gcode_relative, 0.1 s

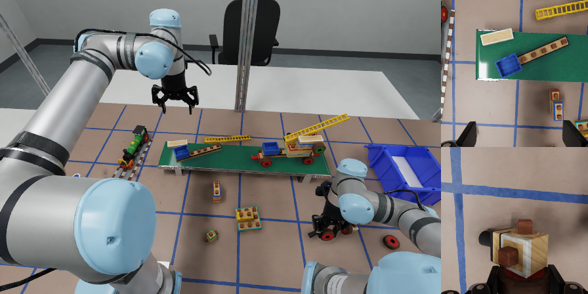R 244 -326 57, -28 -3 -96, 9 -100 0, 51. L 506 238 384, 2 2 -100, 4 -100 -2, 88. Camera -110 57 897, 67 3 -74, 6 -100 1

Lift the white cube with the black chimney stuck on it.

T1 G91 G1 X0.0 Y0.0 Z0.0 A0.0 B0.0 C0.0 S10.9
T2 G91 G1 X-0.8 Y0.8 Z-2.6 A-0.1 B0.5 C0.3 S87.6
